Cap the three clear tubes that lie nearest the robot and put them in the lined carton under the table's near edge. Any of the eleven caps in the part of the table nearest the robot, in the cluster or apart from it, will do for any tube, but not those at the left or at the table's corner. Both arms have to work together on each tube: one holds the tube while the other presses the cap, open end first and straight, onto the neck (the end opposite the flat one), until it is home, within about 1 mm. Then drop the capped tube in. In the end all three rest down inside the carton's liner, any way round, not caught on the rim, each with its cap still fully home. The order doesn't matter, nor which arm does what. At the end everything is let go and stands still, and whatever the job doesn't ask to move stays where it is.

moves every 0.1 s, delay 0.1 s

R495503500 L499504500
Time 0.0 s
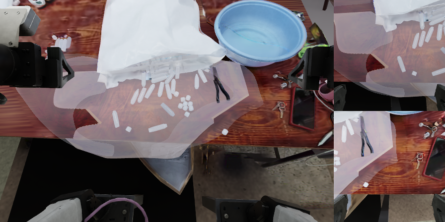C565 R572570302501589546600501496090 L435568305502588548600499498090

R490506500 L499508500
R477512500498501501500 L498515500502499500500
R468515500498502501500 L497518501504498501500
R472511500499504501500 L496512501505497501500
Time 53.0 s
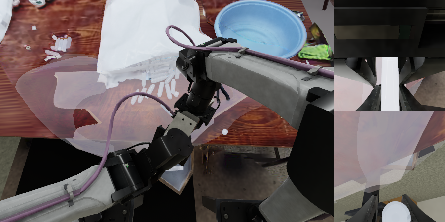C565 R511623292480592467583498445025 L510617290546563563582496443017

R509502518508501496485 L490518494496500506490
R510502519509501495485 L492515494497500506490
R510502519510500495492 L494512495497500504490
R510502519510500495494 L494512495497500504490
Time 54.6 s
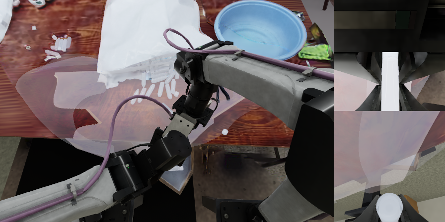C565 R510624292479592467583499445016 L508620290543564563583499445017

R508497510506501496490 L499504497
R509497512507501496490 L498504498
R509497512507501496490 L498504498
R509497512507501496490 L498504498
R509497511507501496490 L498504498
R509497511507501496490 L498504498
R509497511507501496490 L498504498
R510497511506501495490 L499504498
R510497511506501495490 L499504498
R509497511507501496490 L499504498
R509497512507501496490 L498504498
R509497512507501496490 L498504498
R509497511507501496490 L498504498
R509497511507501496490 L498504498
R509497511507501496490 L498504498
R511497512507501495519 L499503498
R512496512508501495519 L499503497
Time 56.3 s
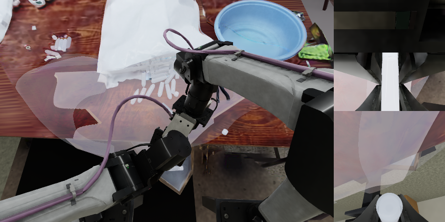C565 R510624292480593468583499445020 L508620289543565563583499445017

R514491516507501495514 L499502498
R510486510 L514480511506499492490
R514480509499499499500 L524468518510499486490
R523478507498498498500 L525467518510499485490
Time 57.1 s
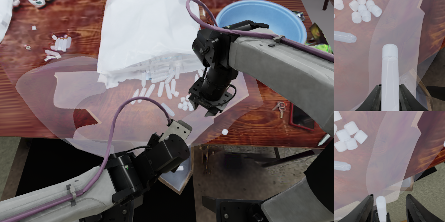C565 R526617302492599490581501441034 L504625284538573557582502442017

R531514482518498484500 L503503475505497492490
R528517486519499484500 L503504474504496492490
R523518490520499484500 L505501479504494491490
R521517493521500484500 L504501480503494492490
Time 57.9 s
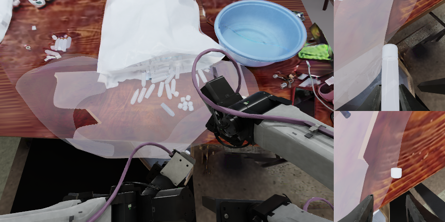C565 R543627293525592531581498441034 L506632265541571557580503439017

R507509503517502489500 L501503497502494494490
R506507503516502489500 L501503499502494494490
R505506502516502490500 L502503499502495494490
R504508499515501489500 L503503498502496494490
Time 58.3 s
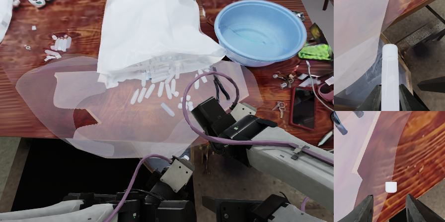C565 R545629294535581546580499440034 L505634263539571559581503442017

R505509498514501489500 L504503499502497494490
R504509499514502489500 L505503501502497493490
R504509498511501490500 L505502502502497493490
R504508497507501493500 L505501502502497493490
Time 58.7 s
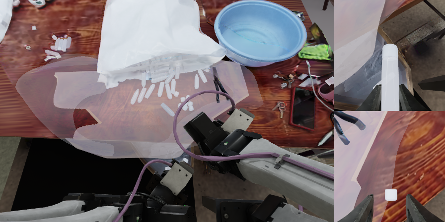C565 R546631294543570557579500439034 L504637262538571559581504442017

R503506497504501495500 L506499502502497493490
R502506496501500496500 L506498503502498493490
R502507494499499496500 L504497503502498493490
R502507493498498497500 L504496503503498493490
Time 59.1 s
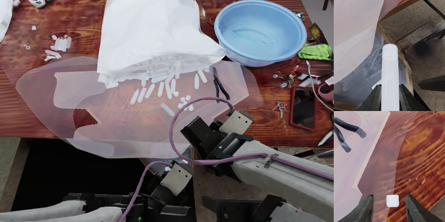C565 R546630296545566560578503438034 L505637262539571559582503442017

R502508492497498497500 L504496503502498494490
R502508491497498497500 L505495503502498493490
R502507493497498497500 L505496503502498494490
R501505495497499498500 L504496502501498495490
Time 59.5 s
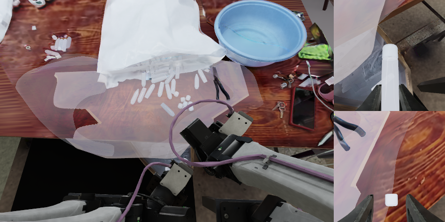C565 R546631294545566560579501439034 L505637262540569560582502443017

R501503497 L504497501501499497490
R501501498 L502498500
hold
hold
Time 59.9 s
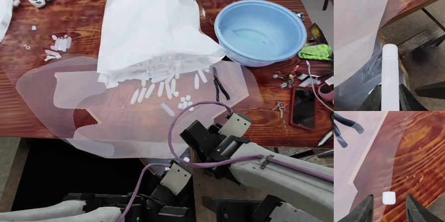C565 R547632294546566559579500439034 L506636263542567562583499444017

hold
hold
hold
hold
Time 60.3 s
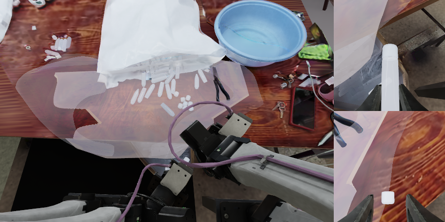C565 R547632294546566559579499439034 L506636263542567562583499444017

R500507502 L499501500500500501515
R501513504 L499501500500500501515
R502520505 L499501500500500501512
R502523506
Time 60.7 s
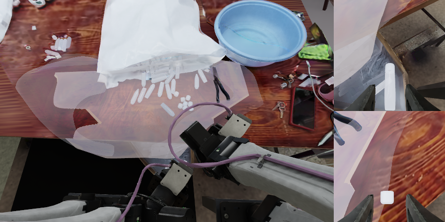C565 R547635294547566558579498439034 L506636263542567562583500444030

R501518507 L498496500
R499513507 L497491500
R497506507502500503500 L491479507498499499500
R498504505 L487469513497498498500
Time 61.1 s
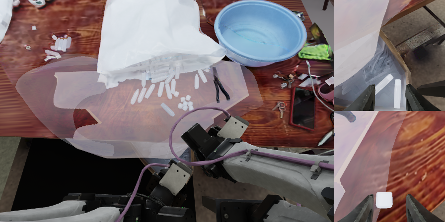C565 R548639295547566559579498439034 L504635263541568561583501444030

R499503503 L486470519493495498507
R501503502 L485478521489493501507
R501503501 L486489521485493504505
R501504501 L488493520483493503500
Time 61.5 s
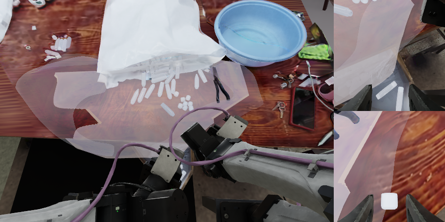C565 R547639295546566560579500439034 L499626272536570562589493456037

R501504500499499500475 L491494519482493501500
R500503500499499500475 L494493519481493499500
R500501500499499500487 L497494519481493498500
R500500500499500500493 L498495520481493498500
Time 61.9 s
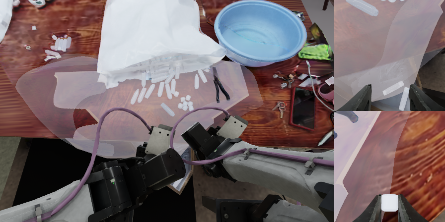C565 R548640295546566559579499439017 L494624281526580554595488472038

R500500500499500500493 L499497520481494497500
R500500500499500500493 L500497521482493497500
R499493500 L501497521482493496500
R499486500 L502497522482492496500
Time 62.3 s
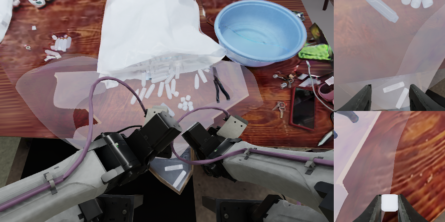C565 R548640296546566559580499439017 L492624290520588543598484488038

R491473499500497500490 L502497521483493495500
R484461499500493500490 L502498518485493495500
R482460498500492499490 L503498513487494496500
R477468495498486496490 L503499515486493496500
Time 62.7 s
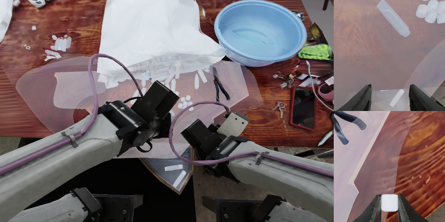C565 R544631296542567562582502443017 L491624297517593532598482501038

R474478492495480493490 L503499520485491495500
R470484491494476492490 L502501524483488495500
R466484493495474493490 L502502523482487495500
R463484495496473495490 L503503519482487495500
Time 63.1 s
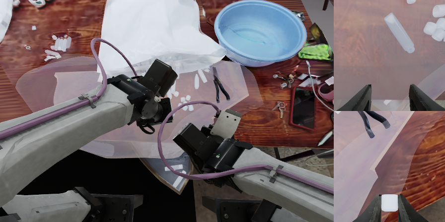C565 R536627293533568565592492462017 L491625307515597521597482515038

R461485496497473495490 L503504516482487495500
R462486497497472496490 L504504512481486495500
R462486498498472496490 L504505510480486496500
R464486499498472497490 L505506507480485496500
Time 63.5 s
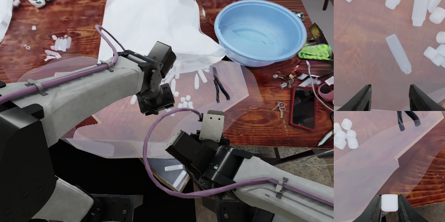C565 R527626291519571567598485488017 L492627314515599508594483531038

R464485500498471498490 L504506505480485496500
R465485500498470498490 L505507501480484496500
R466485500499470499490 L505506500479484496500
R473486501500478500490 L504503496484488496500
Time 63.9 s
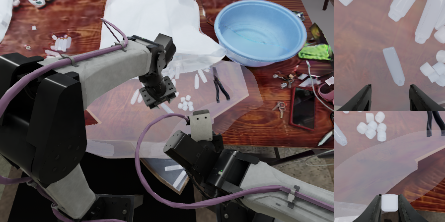C565 R520624289505575566597480516017 L493630319516599495588488547038

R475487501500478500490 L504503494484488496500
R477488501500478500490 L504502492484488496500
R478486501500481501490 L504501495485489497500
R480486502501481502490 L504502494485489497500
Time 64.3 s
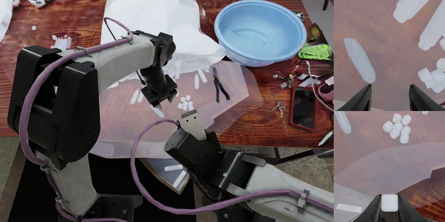C565 R516624288494577563591478536017 L494632319518597486582492556038

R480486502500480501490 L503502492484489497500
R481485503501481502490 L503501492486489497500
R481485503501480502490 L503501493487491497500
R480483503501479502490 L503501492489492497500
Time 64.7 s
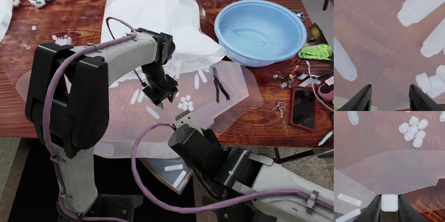C565 R514624287486580558582477552017 L495633319520596479577497563038

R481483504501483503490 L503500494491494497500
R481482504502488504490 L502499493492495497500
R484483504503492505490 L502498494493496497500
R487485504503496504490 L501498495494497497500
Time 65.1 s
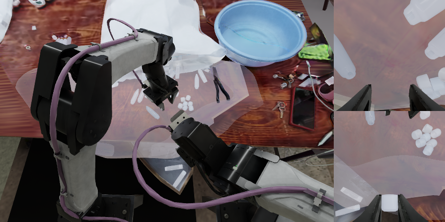C565 R511623287479582554575478563017 L496634318521595477575499566038

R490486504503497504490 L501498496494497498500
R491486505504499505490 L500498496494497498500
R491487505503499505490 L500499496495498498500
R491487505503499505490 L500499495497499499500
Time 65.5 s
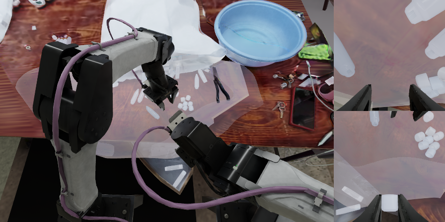C565 R511623287478582553574478564017 L496634318523594474574500567038

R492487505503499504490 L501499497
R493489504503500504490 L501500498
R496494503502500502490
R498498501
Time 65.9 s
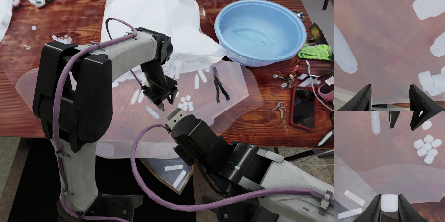C565 R509620288475580555574479564017 L496633317524593472573501568038

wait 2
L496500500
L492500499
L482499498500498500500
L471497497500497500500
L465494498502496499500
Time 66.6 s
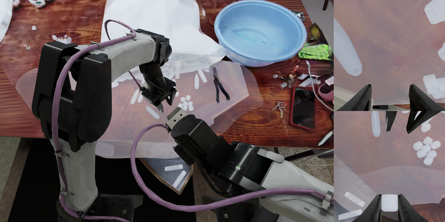C565 R509619288475579555574479564017 L492636316523592469572505570038

L465487501505496498500
L475485503507499498500
L483487505507500498500
L492499504506502499500
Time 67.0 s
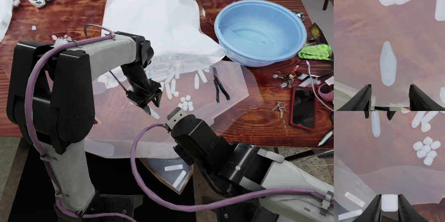C565 R509619288475579555574479564017 L482634315526592471567504574038

L497509502505502500500
L499515502505502500500
L500518504505502500500
L500515505505502500500
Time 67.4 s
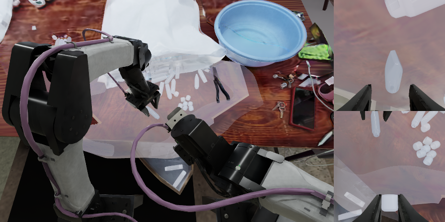C565 R509619288475579555574479564017 L482637314526592471568504574038

L500513505504502500500
L499510504503502500500
L498508502
L498506501
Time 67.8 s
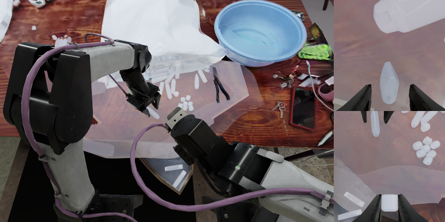C565 R509619288475579555574479564017 L482639315527593474568501574038

L498505500
L498504500
L498504500
L499503500501502501471
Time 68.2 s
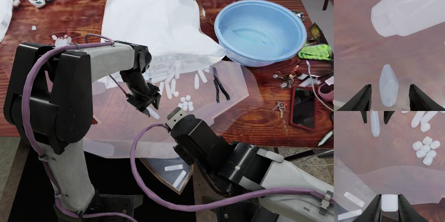C565 R509619288475579555574479564017 L482640315527593474568501573038

L499502501501501501471
L499502501500500501484
L499501500500500501493
L499501500500500500493
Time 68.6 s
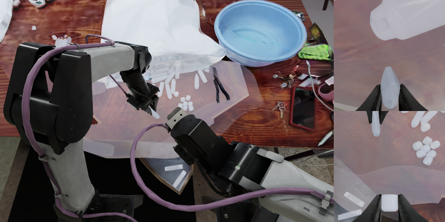C565 R509619288475580555574479564017 L482640315527593474569501573016

L500501500500500500493
R499500501 L500494500
R498500502 L500487500
R497500503 L507475495500501498490
R496500505 L515463490500502495490
R496500504 L514463492501502495490
R495500505 L521464490502502491490
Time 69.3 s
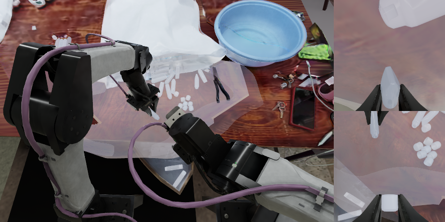C565 R508620289476580555574478564017 L483638313526592472570502571016

R495500506 L524468489501503488490
R494500507 L526473486500504486490
R494500507 L526476482500504485490
R496499506 L519479485500503488490
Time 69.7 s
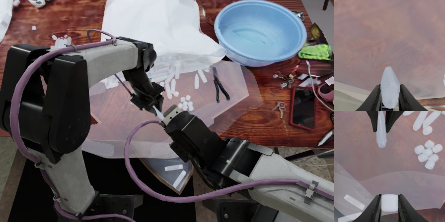C565 R506620291476580555574478564017 L489634310532590470573496569016

R497499505 L518478489501503487490
R498500505 L518477493502503486490
R498500504 L516479494502503487490
R499500503 L515478493502503487490
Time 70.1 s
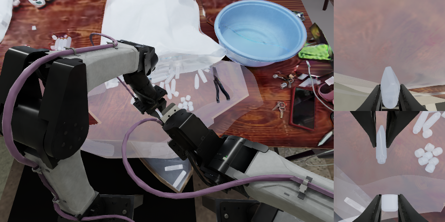C565 R505620292476580555574479563017 L492632306539586468574492567016

R499500502 L515478495503503488490
R499500502 L514479495503503488490
L513478495503502490490
L513478495503501492490
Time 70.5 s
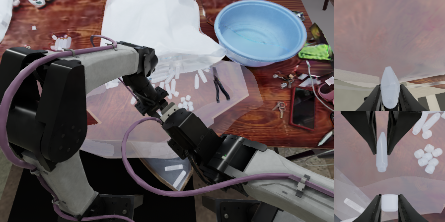C565 R505620292476579556574478563017 L494631304544584466575487565016

L513477495503501493490
L511478496503500494490
L509480498502500494490
L507483499502499495490
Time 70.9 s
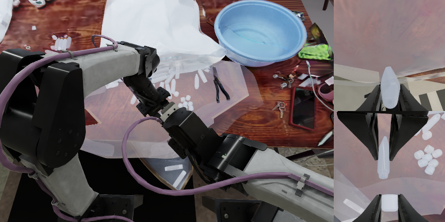C565 R505620292475579555574479564017 L496629303545583467576485564016

L506484499502499495490
L506484499502499495490
L506484499502499495490
L505485500502499496490
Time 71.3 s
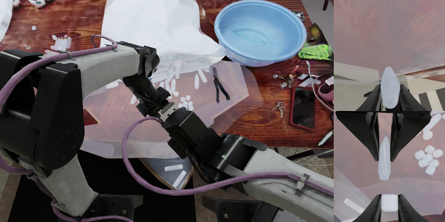C565 R505620292475579555574479564017 L496627303547582467575483564016

L504490500
L502496499
hold
hold
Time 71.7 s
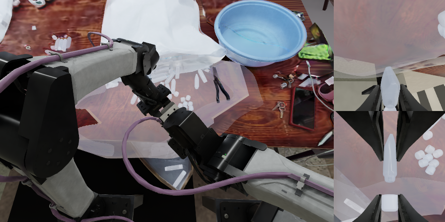C565 R505620292475579555574479564017 L497625303549581469574480564016

hold
hold
R501503501502500502490
R501506502504500504490
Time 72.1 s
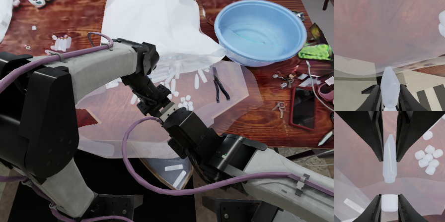C565 R505620293475579556574479564017 L497625303549581468574480564016

R500508503503500503490
R499507503
R495502507
R494503508
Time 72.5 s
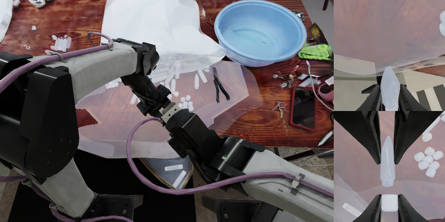C565 R505622294473578557575479563017 L497625303549581468574480564016

R492502510
R492502511
R495501508
R496501507
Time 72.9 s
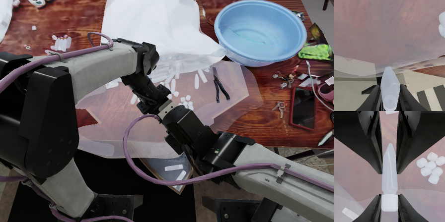C565 R502623297473577557575480563017 L497625303548582469574480564016

R496501507
R494501509
R495501507 L501499498
R497500505 L502499497
